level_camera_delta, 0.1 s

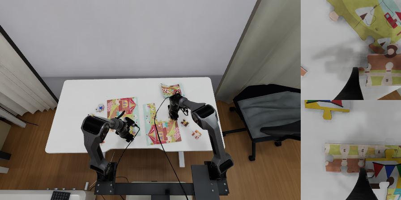R 131 1103 508, 0 100 -1, 16 -1 -99, 51. L -188 1105 352, -1 100 1, 82 1 -58, 62. Camera 1144, -2 87 50, 100 2 0

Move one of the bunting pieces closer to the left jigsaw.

R476494481501492500498 L477494507500516500498
